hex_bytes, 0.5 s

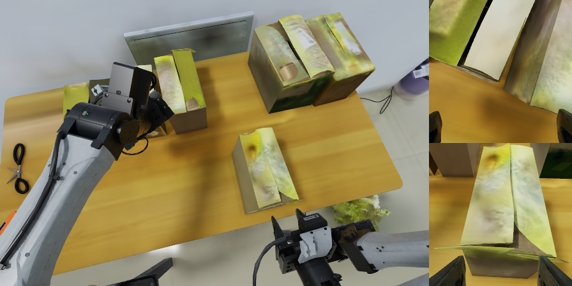R 155 525 15, -23 48 85, 96 -2 27, 54. L -167 524 250, -7 87 48, 79 -25 56, 90. Camera 709, 0 94 34, 100 0 0

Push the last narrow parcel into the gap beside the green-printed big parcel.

66C7847B083276479174D9906AA8467A472D60014A
